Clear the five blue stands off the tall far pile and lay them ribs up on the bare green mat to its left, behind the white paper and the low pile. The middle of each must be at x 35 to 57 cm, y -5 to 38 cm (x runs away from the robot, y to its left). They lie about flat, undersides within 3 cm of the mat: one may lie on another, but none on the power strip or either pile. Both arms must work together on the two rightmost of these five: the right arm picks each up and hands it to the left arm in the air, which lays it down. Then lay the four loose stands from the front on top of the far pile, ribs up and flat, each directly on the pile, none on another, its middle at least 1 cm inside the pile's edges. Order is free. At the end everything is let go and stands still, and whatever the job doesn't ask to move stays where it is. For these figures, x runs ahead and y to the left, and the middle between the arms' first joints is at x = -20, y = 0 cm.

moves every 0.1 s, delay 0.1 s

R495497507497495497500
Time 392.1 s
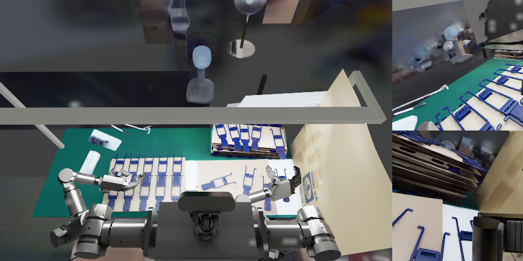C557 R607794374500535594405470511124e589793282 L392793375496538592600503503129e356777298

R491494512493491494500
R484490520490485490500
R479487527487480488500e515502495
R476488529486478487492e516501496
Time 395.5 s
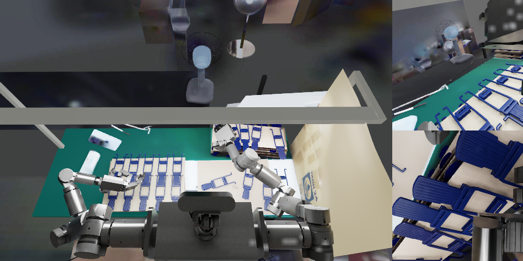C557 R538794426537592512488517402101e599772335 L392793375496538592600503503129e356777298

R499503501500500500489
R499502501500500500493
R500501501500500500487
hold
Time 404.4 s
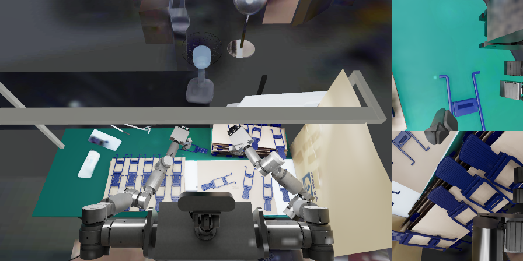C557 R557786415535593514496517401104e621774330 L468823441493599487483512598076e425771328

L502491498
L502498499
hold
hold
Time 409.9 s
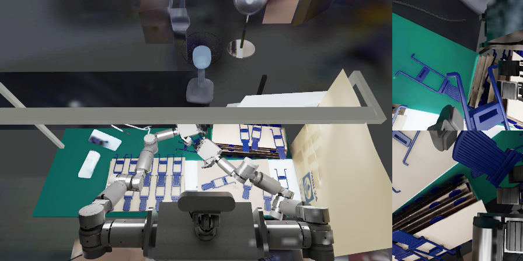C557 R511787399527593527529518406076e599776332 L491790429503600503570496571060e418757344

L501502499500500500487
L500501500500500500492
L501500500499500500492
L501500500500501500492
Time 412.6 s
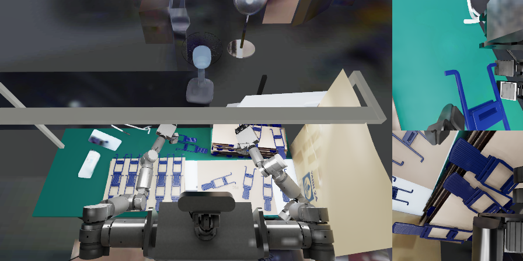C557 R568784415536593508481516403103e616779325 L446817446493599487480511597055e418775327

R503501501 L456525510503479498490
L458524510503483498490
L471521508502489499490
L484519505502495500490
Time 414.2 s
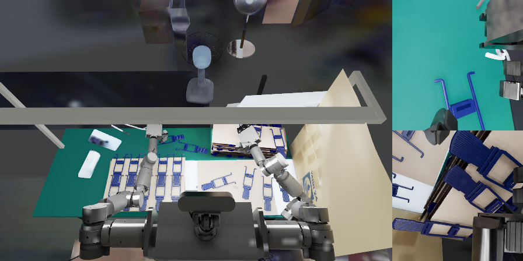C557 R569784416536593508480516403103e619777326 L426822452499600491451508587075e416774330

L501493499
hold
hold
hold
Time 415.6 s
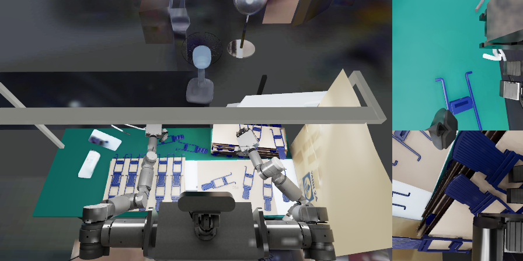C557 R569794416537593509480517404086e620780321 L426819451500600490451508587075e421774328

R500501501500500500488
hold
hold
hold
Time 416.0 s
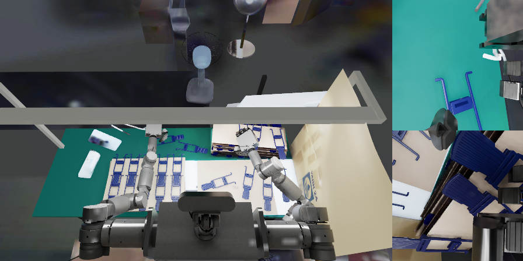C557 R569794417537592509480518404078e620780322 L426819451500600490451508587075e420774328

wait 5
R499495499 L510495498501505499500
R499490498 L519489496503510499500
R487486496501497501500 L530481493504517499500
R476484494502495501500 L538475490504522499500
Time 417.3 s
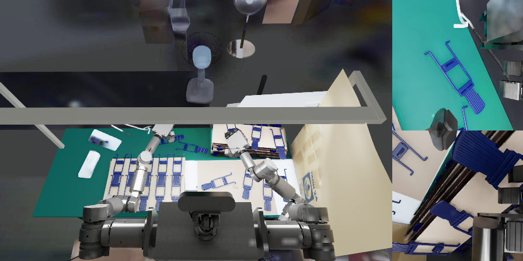C557 R549788412534592518494521402077e612779325 L450804444502600497495503600075e409778326

R438501488499485500500e479492514 L540468486502523499500
R437501487498485500500 L541468485502524499500
R438501486498485500500 L543471484502524499500
R440501486499486499500 L544473483502524500500
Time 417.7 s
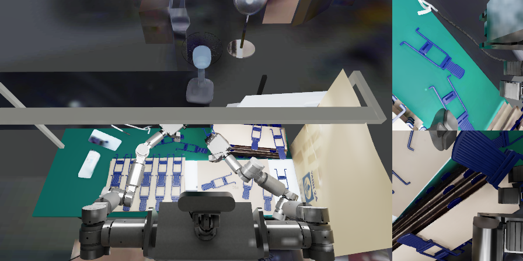C557 R522789407529593523516520403077e603777330 L467791438503600500531499595076e405772333

R453500489499490499500e473496503 L542478484502522501500
R466499492499493500500e477500498 L538483485502520501500
R483499496499497501500 L524490490501512501500
R495499499 L511494496500505500500
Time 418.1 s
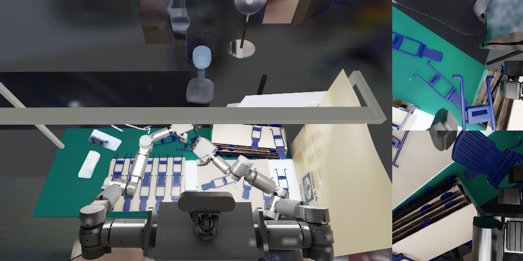C557 R504789402527593526529518406077e593775332 L483783431501600502558498582076e409764340

R500500500 L504498499
Re498503496
Re498503496
hold
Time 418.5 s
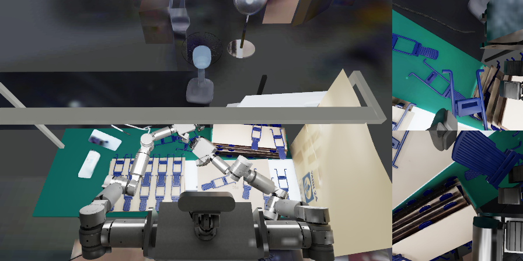C557 R504790403527593526529518406077e592775332 L485783431501600502560498580076e410762341

hold
hold
hold
hold
hold
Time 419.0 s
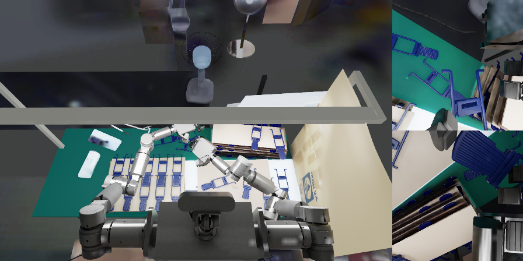C557 R504789403527593526529518406077e592775332 L485783431501600502560498580076e410762341

hold
L499506500
L498512499500501500500
L497517499
L497520499499501500500
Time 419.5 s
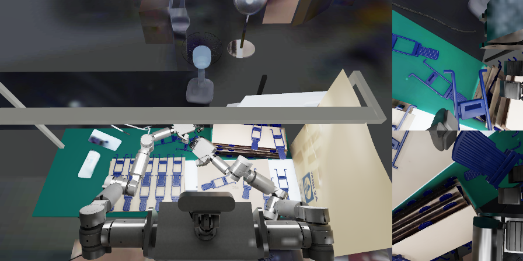C557 R504789403527593526529518406077e592776331 L484785431501600502561498580076e411763341

L499516499
L501510499
L502507499500500500487
L502504499500500500487
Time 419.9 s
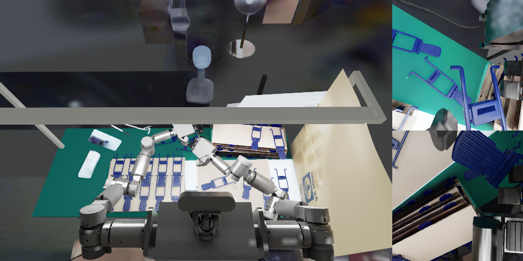C557 R504789403527593526529518406077e592776331 L484791431501600502561498579070e412763341

L502503499500500500488
L501502500500500500488
L500501500500500500490
L500501500500500500491
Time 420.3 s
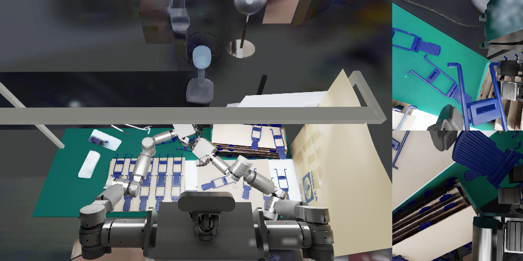C557 R504790402527593526529518406077e592776331 L485792430501600502561498579058e412764340

L500500500500500500491
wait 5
R499500501500500500512
R499499501500500500512
R499498501500500500519
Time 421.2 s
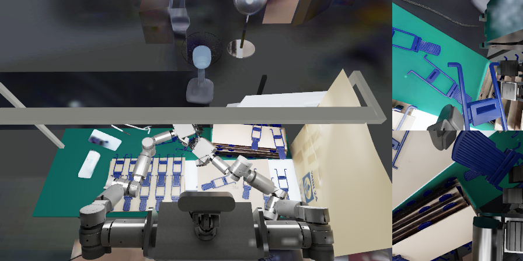C557 R504789402527593526529518406083e592776331 L485793430501600502561498579058e412764340

R499497501500500500516e495503495
R502491499500500500512e495503495 L499503501500499501490
R504486495500501500507 L498505502499497502490
R520487497500506500500 L490514506497490506490
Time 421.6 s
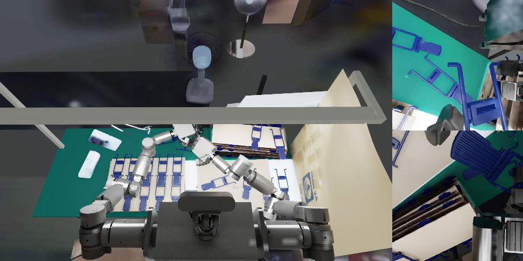C557 R504786402527593526529518406102e591776330 L484793431500600501560499580058e412764340

R535490499500510500500 L482522510496483509490
R549496506500514500500 L476529511497478509490
R557500512499518500500 L474532511499476509490
R561502514499520499500 L475534510500475507490
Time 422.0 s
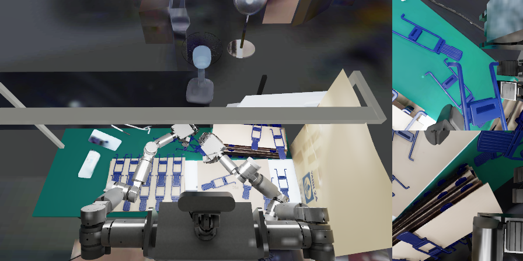C557 R520782403530593522513519403103e593779327 L477803434490599494536509593058e411769335

R561501514500519499500 L477534510500475505490
R561501515500519500500 L484535508500476501490
R562502515499520500500 L490535507500477499490
R562502514499520499500 L497534504500482497490
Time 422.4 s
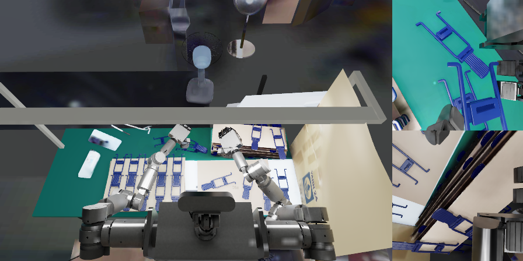C557 R546782410536593512485518403103e596782322 L469817439489599490500510599058e416774329

R561501514500520499500 L502529503501487496490
R559500514500519500500 L497522505501493498490
R558500514500518500500e514495508 L498516504
R541501510500513500500e512494509 L498511501
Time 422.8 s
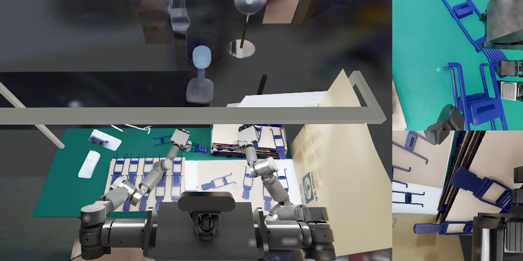C557 R572783415537593500457517411103e599783321 L469831439497599487484512598058e416768334

R527500507500509499500 L500504502
R513500504499504500500 L500502501501500500514
R504500501 L499499501501500501513
L500497501500500500527
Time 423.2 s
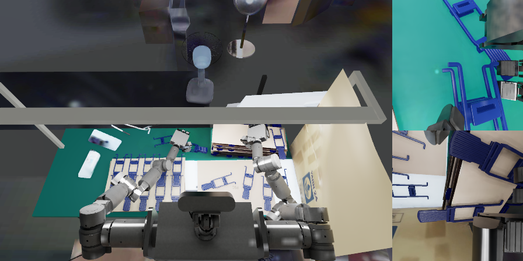C557 R583783418537593496447517417103e602781324 L468833440495599488485511598059e416765337

L501494502500500500516
L501485501500500500511
L500477500499500500505
L501474499
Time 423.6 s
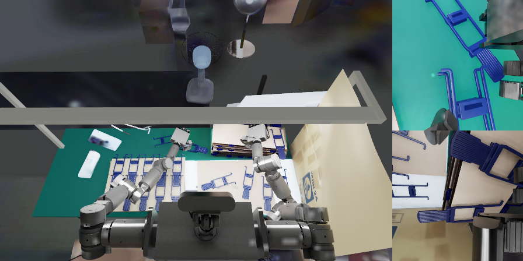C557 R582783418537593495447517417103e602781324 L468827441492599490485509598075e418767334

L502474498499499497500
L503485497499499497500
L503494497499499497500
L501498499
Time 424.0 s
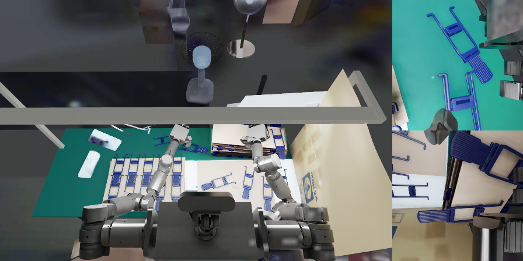C557 R582783418537593495447517417103e602781324 L469818441495599489484510598076e429772325

hold
hold
hold
R500506500
R500513500
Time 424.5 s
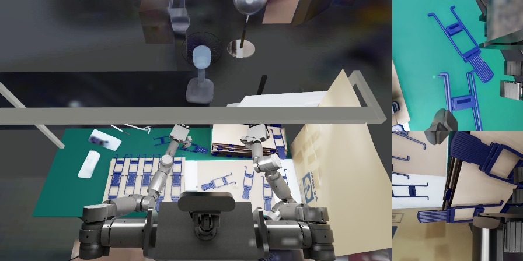C557 R582783418537593495447517417103e602781323 L469818440495599489484510598076e430772324

R500519499
R500522499500500499500
R500519500
R500514501
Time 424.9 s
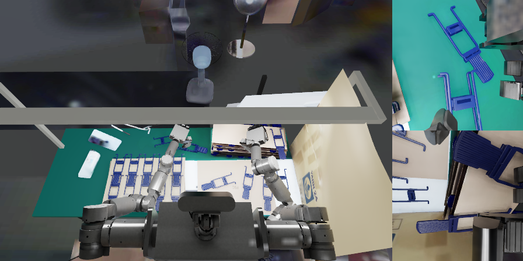C557 R582791418537593495447517417103e603783320 L469818440495599489484510598076e430772324

R499509502500500500487
R499505502500500500487
R500502501500500500492
R500501501500500500488
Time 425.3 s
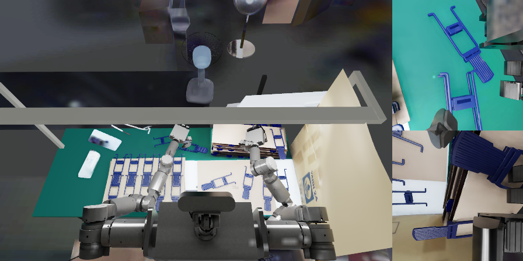C557 R582794419538592496448518417085e603784319 L469818440495599489484510598076e430772324

hold
hold
hold
hold
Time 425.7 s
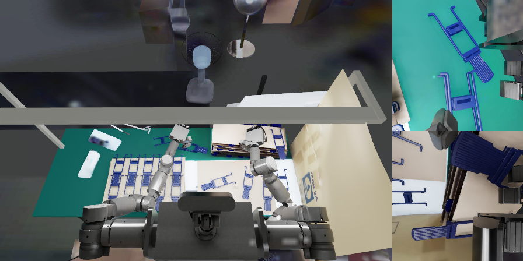C557 R582794419538592496448518416079e603784319 L469818440495599489484510598076e430772324

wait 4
R499495499
R499490498
R490485493501495499500 L505495499501503499500
R480481489501490499500 L510491498502506499500
R465485481501484500500 L522480495504512498500
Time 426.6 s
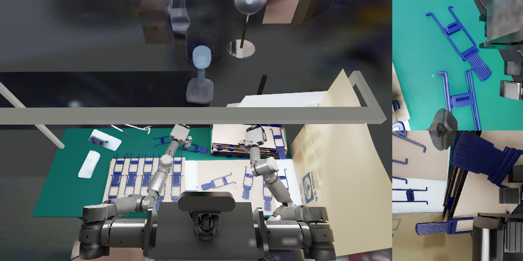C557 R579790417539592498452518414078e604784319 L470816440495599490487509599076e430773324

R455490475501479500500 L531470493506517496500
R450495471500476500500 L535465492506519496500
R450497469500476500500 L535463492506519496500
R450498468499477500500 L536461490505520496500
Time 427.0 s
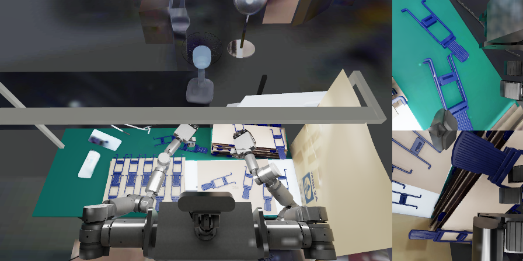C557 R560786406538592511481519404078e608784318 L483804437499600498512502599076e427773325

R450499468499477500500e512495507 L536461489504520497500
R455498472500479500500e509495508 L535462486503520498500
R461498476500482499500 L536463484502521498500
R476498486500489500500 L537469480501521500500
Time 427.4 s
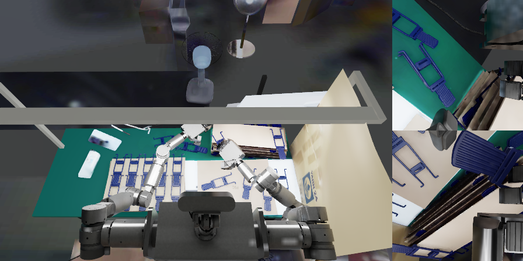C557 R540785393533592521513518402078e612783320 L499788431504600503541496591076e426768331

R489499494500495500500 L539473476500521501500
R497500498 L534481478500518502500
Re495504494 L529487481500514502500
Re495505493 L515494490500507501500
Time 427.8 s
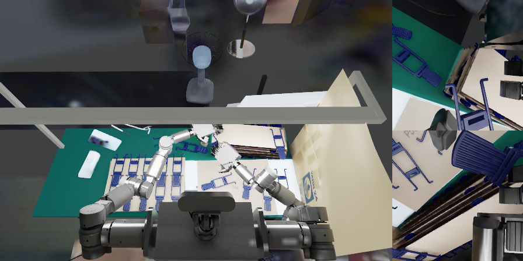C557 R535785391532592524520519404078e612783321 L513779422502600502565497576076e429759338

L504497497
hold
hold
hold
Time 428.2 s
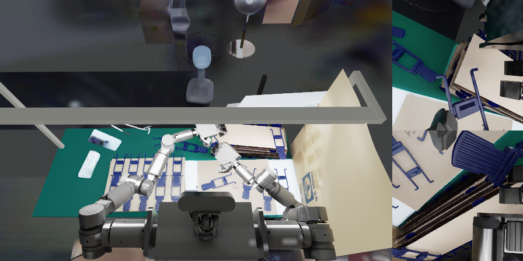C557 R535785391532592524520518404078e611783320 L516777420502600502568497573076e430756340

hold
L499507500
L497513501
L496518501499501499500
L497521500
L498518499
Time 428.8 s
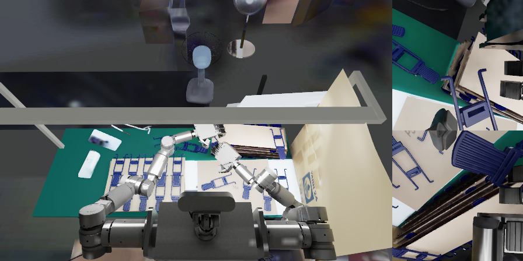C557 R535785391532592524520518404078e611783320 L515783421502600502569497573077e430757339

L500513499
L501508499499500500487
L502505499499500500487
L502503499500500500489
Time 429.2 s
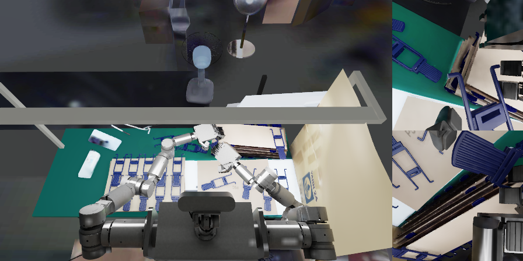C557 R535785391532592524520518404078e611784320 L515789420502600501569498573064e430757339

L502503499500500500489
L501501499500500500490
L500500499500500500490
L500501500500500500494
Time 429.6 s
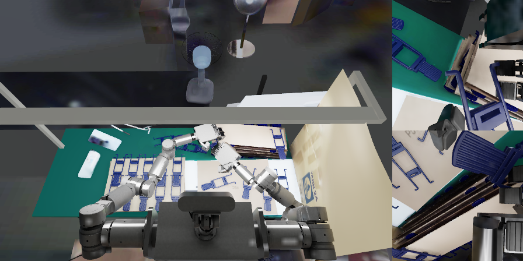C557 R535785391532592524520518404078e611784320 L515789420502600501569498573054e431757338

L501500500500500500494
L500500500500500500494
L500500500500500500504
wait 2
R499500501500500500511
R499499502500500500511
R499498501500500500519
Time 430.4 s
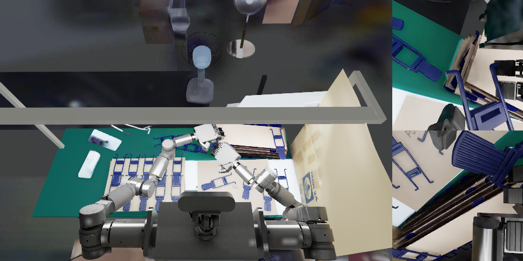C557 R535785391532592524520518404083e611783320 L515789420502600501569498573054e431758338

R499497501500500500516
R502491499500500500512 L496500501499499499500
R504485497500501500507 L492501503499498499500
R513488501498508501496e483504495 L475505509497493500500
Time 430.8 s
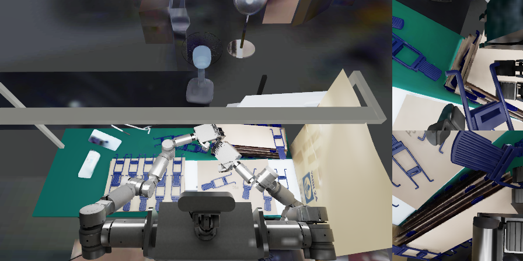C557 R536782391532592524520518404102e609783320 L515790420503600501568498573054e430759338

R521494505497514502495e475508490 L459507514495488500500
R529501512496521503490 L450512517495484501500
R536505519496527503490 L446514518495482501500
R540507518498529503492 L445516519496480502500
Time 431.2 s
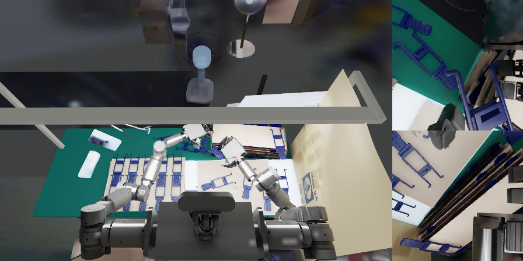C557 R546780394533594512495514401085e600785318 L497792426504600493553503585054e423767334

R542506515499528504491 L446518519496478503500
R545505511500528505489 L447520518497477504500
R545504508501528505491 L449521518498477504500
R546504505502529506494 L449523518499476504500
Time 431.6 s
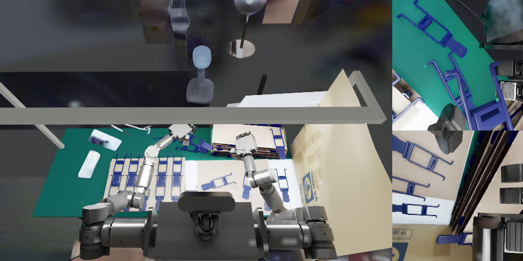C557 R564782400528596497454511412063e591787313 L475800434504599489522510597053e417774329

R547503503503529506500 L450524517499476504500
R548502500503528505500 L451526516500477504500
R548502498504528505500 L451527515501477504500
R548502497504529505500 L453529514502479504500
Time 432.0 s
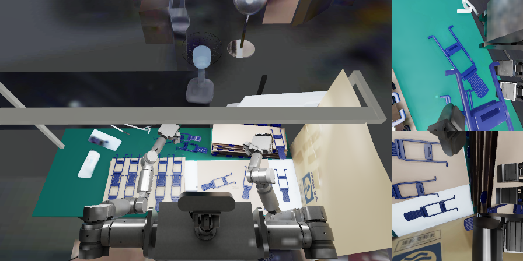C557 R585784401517598492420509440055e585786311 L453810443502599490486510599053e420777324

R547502496504529504500 L454529514503480503500
R545501496505530503500e495492514 L454528513503482502500
R544501495505529503500e497490517 L457528512503485502500
R542501495506528502500 L468526510503490503500
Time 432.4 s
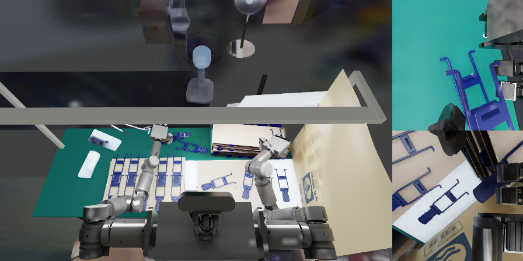C557 R605785399507600494402505481055e582783315 L435823448501600493459507591053e415777326

R538502495506527501500 L479523507502494503500
R525501497503518500500 L490516503501497502500
R513499499502509500500 L496510502
R505500500501504500500 L499506501501500500514
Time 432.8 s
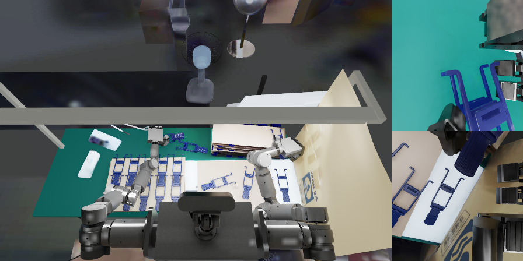C557 R618786398504600499401504514055e580779321 L427833450500600495451504587053e409772333

L499501501501500501505
L500500501500500501523
L500498502500500500518
L500492502500500500519
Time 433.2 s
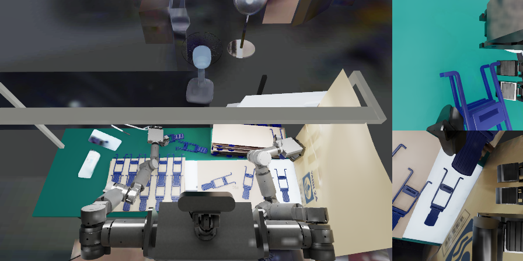C557 R619786398504600499401504516055e580779322 L427834450499600496451503587061e409770334

L500488501500500500513
L500479500500500499506
L500471499
L501475499
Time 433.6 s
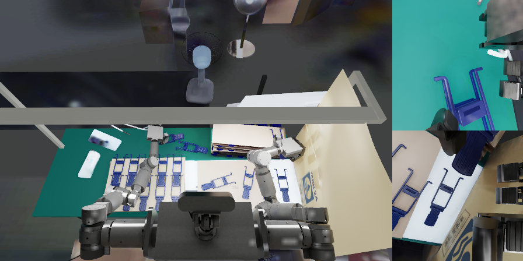C557 R619786398504600499401504516055e580779322 L426825451497600497451501587075e410773331

L502482499
L501491499
hold
hold
